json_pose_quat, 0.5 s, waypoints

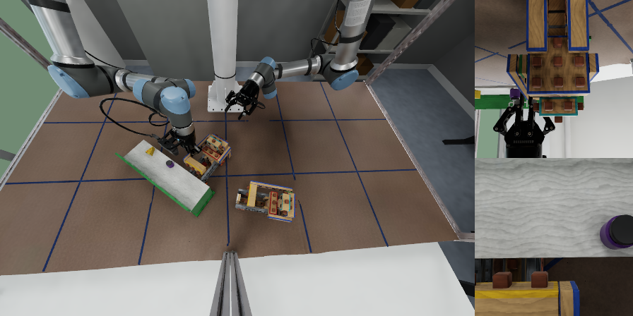R 537 -173 180, 10 -8 -99, -60 -80 1, 16. L 395 30 285, 76 -59 -26, 61 79 0, 72. Camera 857 1 809, -41 7 -91, 6 100 5
{"right": {"position": [0.537, -0.173, 0.180], "rotation": [0.023, 0.946, -0.317, 0.060], "gripper": 0.016}, "left": {"position": [0.395, 0.030, 0.285], "rotation": [0.576, 0.259, 0.750, -0.196], "gripper": 0.072}}

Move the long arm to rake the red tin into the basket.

{"right": {"position": [0.515, -0.158, 0.174], "rotation": [0.014, 0.948, -0.314, 0.039], "gripper": 0.000}, "left": {"gripper": 0.073}}
